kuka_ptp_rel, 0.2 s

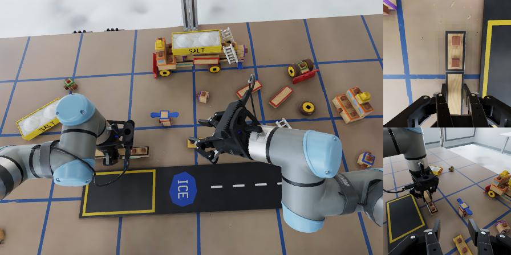R joints 95 -88 138 -182 -48 -38, 440 -17 216, 41 71 -57, 87 -50 0, 51. L joints -89 -102 -126 -41 91 91, 457 254 31, 0 1 -100, -100 1 0, 32. Camera 197 -27 807, 40 4 -92, -3 -100 -6

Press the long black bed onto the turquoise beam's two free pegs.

R: GRIP(50.5)
L: PTP_REL {A1 -0.03, A2 0.40, A3 0.19, A4 -0.57, A5 -0.01, A6 -0.16}
L: GRIP(53.5)
